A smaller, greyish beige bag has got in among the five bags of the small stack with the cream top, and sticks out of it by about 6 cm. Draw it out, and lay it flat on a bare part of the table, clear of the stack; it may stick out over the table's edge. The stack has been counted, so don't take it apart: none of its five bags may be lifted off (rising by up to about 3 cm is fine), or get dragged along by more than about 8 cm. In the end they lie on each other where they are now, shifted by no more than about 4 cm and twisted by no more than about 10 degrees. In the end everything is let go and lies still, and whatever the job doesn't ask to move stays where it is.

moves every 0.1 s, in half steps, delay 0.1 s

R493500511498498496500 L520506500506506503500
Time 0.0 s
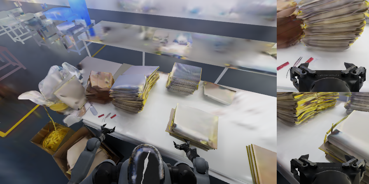C551 R589790332477560577596502527102e585747188 L423788366524556580596500472102e384738219

R486498522495496494500 L540510500513510507500
R474490543493492491500 L574524496517518510495e479476512
R469490553491490487500e683434562 L594526498524524516495e476480525
R457486567490486483492e765358614 L608534493526526517492
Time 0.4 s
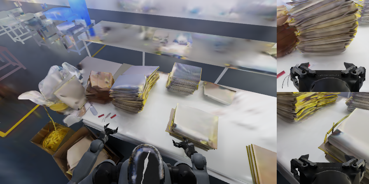C551 R588790338479564574596499528102e597746196 L433790367528547584592511463099e382737221

R450502561482482478492e761336676 L610534497528526515495
R450502559479480476491e699354713 L610534499530528515493
R457498555481480476495 L604534499530526517495
R469496553483482476494 L604536497528526517493
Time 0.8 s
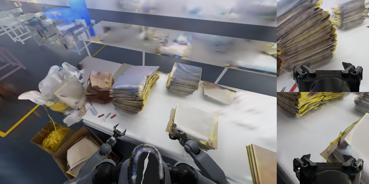C551 R579789351481574564592491538093e639717228 L455795368539533586581532451091e382741228

R475494553483482476500 L606536499528526517495
R486494556483482472495 L605536501530526517493
R490500557481480468500e434304716 L605536501530526517495
R490508561481480470495 L603536502528524517493
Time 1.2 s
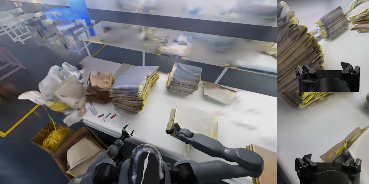C551 R573788361487585551585483549087e644681272 L477801368553519583564554446083e388753235

R498516559481484474500 L605536501528524517495
R508520556483484476495 L607534501530526517493
R513524551483484476500e400434603 L605536501530526517495
R519526546481486476495e389436598 L603538502528526517493
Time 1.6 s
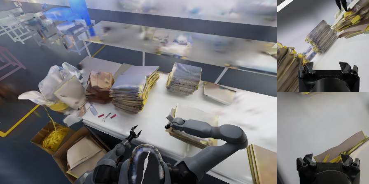C551 R573791371497593538575477562082e629664299 L500807369566509574546574450075e397765244

R527524546481484474500 L603538502528526519495
R529526543481486474495 L603536504530526519493
R526528540481486476500e397484573 L605534503530526517495
R524528540483486476500e387486570 L605536501530526517493
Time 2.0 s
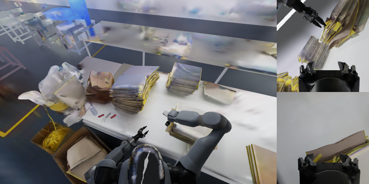C551 R577796379510596524563475573077e609657316 L522812369579504561525589462068e408774257

R532528539483486474500 L603538502528526519500
R530530535481486476495 L605538501528526519493
R528530537481486476495e391522555 L605534501530526517495
R528528537483486476494e383528552 L599534502528526517494
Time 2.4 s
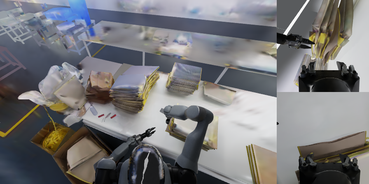C551 R582802385524596513551476583073e590658329 L545818370589503545507598480060e420778271

R530526539483484476500 L591536503526524517500
R525522530486488481500 L567528503520516514500
R519518524490492485500 L546522499513512509500
R509508513495496492500 L520512500507506505500
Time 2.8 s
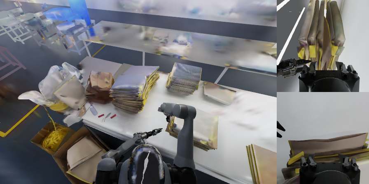C551 R587807391537593505539480590069e573664337 L562822370594506532495600497055e431779284

R503504506e482506504 L504506504
Re488500501 L502502500
hold
hold
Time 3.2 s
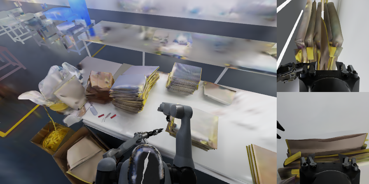C551 R588808393540592504537480591069e569667338 L564823370595506531494600498055e433779286

hold
R506508501500500498500 L517498510
R514518503500500496500 L532496523
R524530500497502494500 L551492531500502498494
R528534501497502492500 L558498536500502500494
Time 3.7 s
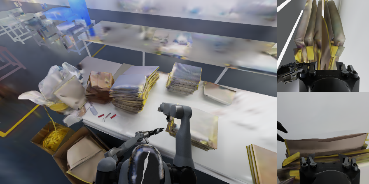C551 R589810393541591504537480590069e569669339 L568823373595506531494600499054e437778289

R528530499497502494500 L562504532500500500493
R526524497 L561506524e557484542
R524518496 L548510515e544484538
R521514494 L536510514
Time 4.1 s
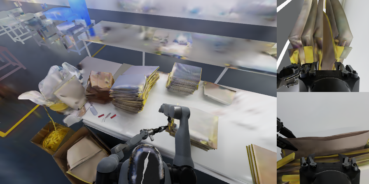C551 R594815393544590502538480590069e569674340 L581822378595506530495600499047e449776297

R512508495 L517508508500500502460
R506504497 L504504504500500500460
R504502498 L498502502500500500464
L498502502500500500479
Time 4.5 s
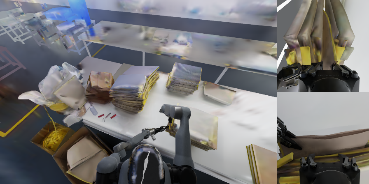C551 R596817392544590502538480590069e570675341 L585823380595506530494600499020e454775300

L500500500500498500480
L500500500500498500481
L500500500500500500481
hold
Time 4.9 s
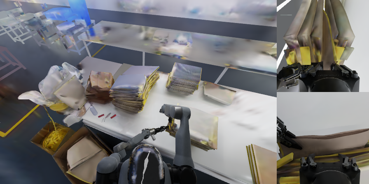C551 R596817392544590502538480590069e570675341 L585823380595506530494600499019e453775299

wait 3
L484502502
L470500503
L444502506502500496490
L426502508501498492490
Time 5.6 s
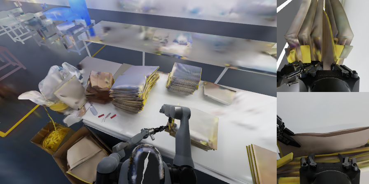C551 R596817392544590502538480590069e570675341 L581822380595505530495600499019e450775299

L408504509501498494490
L406500510e428488505
L403496512e424484506
L404496510
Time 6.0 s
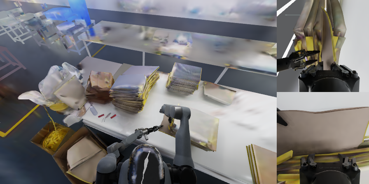C551 R596817392544590502538480590069e570675341 L563824381595502530498600500018e438774298

L404496506
L404496502
L403496500
L403496498
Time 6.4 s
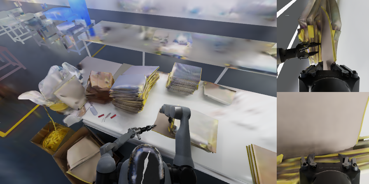C551 R596817392544590502538480590069e570675341 L543823382595502530498600500019e424771297

L405498496
L407498493
L408498489
L408498489e445470494
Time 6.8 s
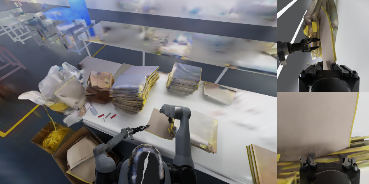C551 R596817392544590502538480590069e570675341 L523823381595502530498600500020e412767294

L410498485e449468495
L412498483
L421498476
L430498469
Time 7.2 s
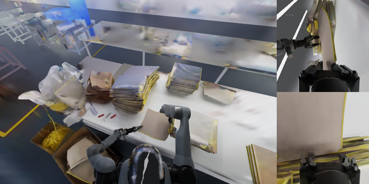C551 R596817392544590502538480590069e570675341 L504824379595502531497600500020e401762291

L457492468
L475490472
L494490483e490490503
L501492494e497494508
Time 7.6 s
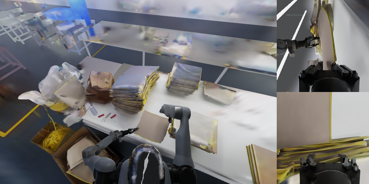C551 R596817392544590502538480590069e570675341 L494824373595503531497600500020e395758288

L506490501
L504488504
L504490502
L504490502
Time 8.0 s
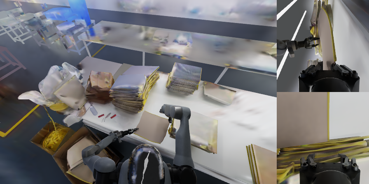C551 R596817392544590502538480590069e570675341 L494824373595503531497600500020e395757288

L504492502
L504494500
L502496500
hold
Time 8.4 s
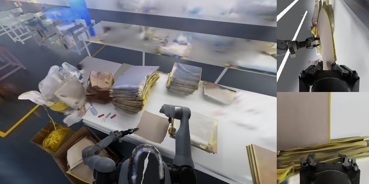C551 R596817392544590502538480590069e570675341 L494823373595502530498600500020e394757288

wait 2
L488508485
L477514472
L458532446
L447540431
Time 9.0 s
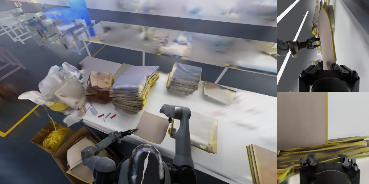C551 R596817392544590502538480590069e570675341 L492824370595500531499600501020e393757286

L438548420
L431548417
L436546420
L442546427
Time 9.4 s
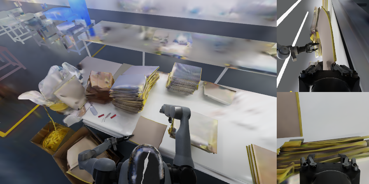C551 R596817392544590502538480590069e570675341 L480831354595500531499600501020e390756280

L458544448
L468542463
L482538478
L484536486
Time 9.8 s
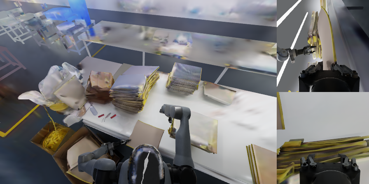C551 R596817392544590502538480590069e570675341 L472839345595501531499600501020e390758277

L491524491
L493514495
L498506496
L500504496
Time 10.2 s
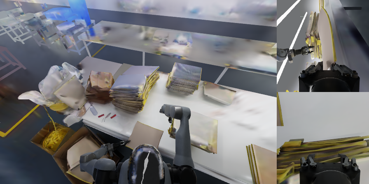C551 R596817392544590502538480590069e570675341 L471842344595501531499600500020e392760277

L500504496
L500504496
L500502496
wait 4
R488480501502502500500 L498502500500500500537
R478462502504504502500 L500502500500500500537
R465438490511508507500 L500502500500500500530
R459424474517514510500 L500500500500500500511
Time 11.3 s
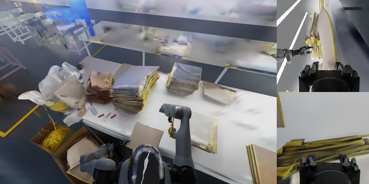C551 R594812392543590503540478589069e571670339 L471842343595501531499600500048e392760277

R466426447524522516500
R475436432530526517500
R481448413528528519500e553410430 L483500494
R479452410528526519500e543418427 L465500490
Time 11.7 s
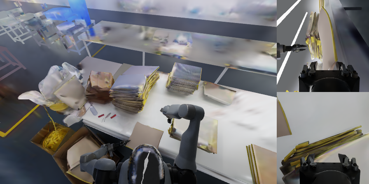C551 R588798383535593515558466574069e580652328 L470842343595501531499600500054e392760277

R492460404530526517500 L436504480
R500472398528528519500 L417506472
R505488391526528519500 L413494471
R507498391528528519500 L417480474
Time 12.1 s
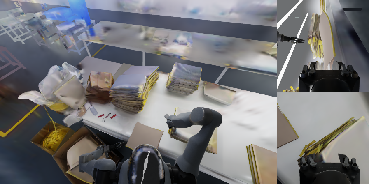C551 R587791366527591531576460552069e592641314 L458841339595500530499600501054e390758276

R513510388528528519500e596520452 L440472482
R517516390528528519500e600540460 L465470490e476482464
R523524391526528521500 L489478495e491494475
R529532392526528519500 L496490502
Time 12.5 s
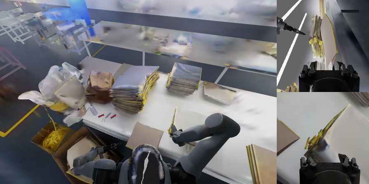C551 R591791348523584549589461525069e610645306 L447837335595502530498600500054e385754271

R544544397526530519500
R554558396524532520500
R571568406522532520500e618638434
R576574416522532520500e628638376
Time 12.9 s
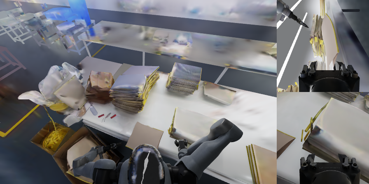C551 R599798332522574563596473499069e626665302 L447836335595502531498600500054e385754269

R588576439528536517500
R590580453528532515500
R592582473526530513500e552602306
R587578489524528514500e528596278
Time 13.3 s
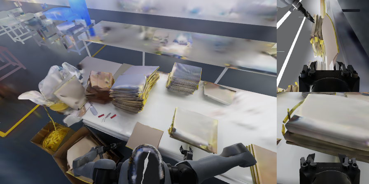C551 R614813322526564572596489475069e645690275 L447836335595502531498600500054e385754269

R570556501519522510500
R549538507515514505500
R527516509508506501500e488534423
R512506503e491514453
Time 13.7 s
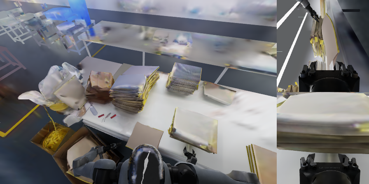C551 R625824321531557576593499463069e648704246 L447836335595502531498600500054e385754269

R506498499
hold
hold
hold
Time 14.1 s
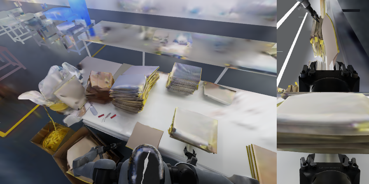C551 R626824321532557576592499462069e647706241 L447836335595502531498600500054e385754269

R508498515
R513496529
R514494539
R514496541e492514465
R516496539e489520451
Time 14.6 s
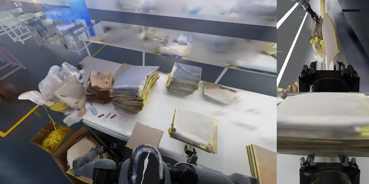C551 R628824327531557576593499462069e647705242 L447836335595502531498600500054e385754269

R521496532
R519498530
R515496531e492518479
R510496519e492516479
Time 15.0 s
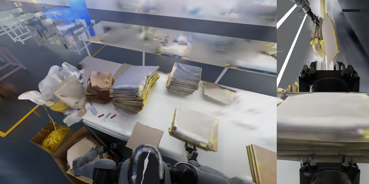C551 R631824332531558576593499462069e645708236 L447836335595502531498600500054e385754269

R507496509
R495494486
R484492465
R472478441e490474461
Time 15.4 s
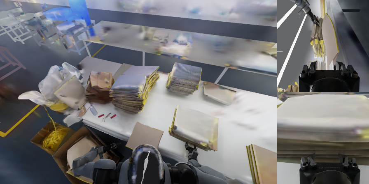C551 R631823332532556576592499462069e644709232 L447836335595502531498600500054e385754269

R467462429e481464434
R476462438
R481468452
R489480475e479490450
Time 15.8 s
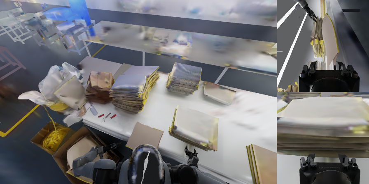C551 R626817320532556576593499462069e642703223 L447836335595502531498600500054e385754269

R497494490e484502465
hold
R499498506
hold
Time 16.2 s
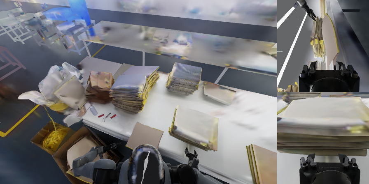C551 R625815318532557576592499462069e639702218 L447836335595502531498600500054e385754269

hold
hold
hold
hold
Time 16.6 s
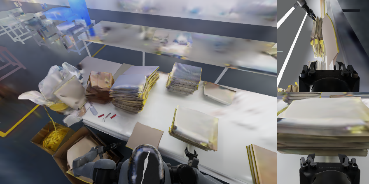C551 R625815318532557576592499462069e639702218 L447836335595502531498600500054e385754269

hold
hold
hold
hold
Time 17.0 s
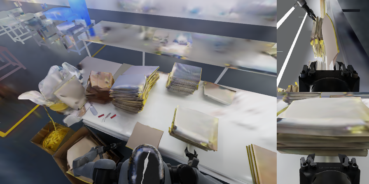C551 R625815318532557576592499462069e639702218 L447836335595502531498600500054e385754269

hold
hold
hold
hold
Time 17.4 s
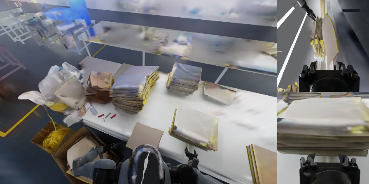C551 R625815318532557576592499462069e639702218 L447836335595502531498600500054e385754269

hold
hold
hold
hold
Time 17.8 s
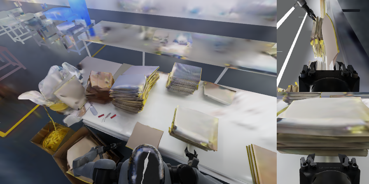C551 R625815318532557576592499462069e639702218 L447836335595502531498600500054e385754269

done
